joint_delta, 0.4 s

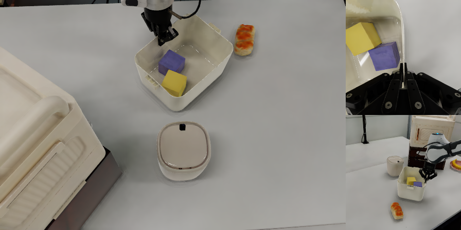R joints 1 -10 5 -134 2 127 52, 484 58 108, 2 5 -100, -73 -69 -4, 3. Camera 1060 75 864, -40 2 -91, 0 100 2

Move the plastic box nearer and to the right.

R499491501482495524503497
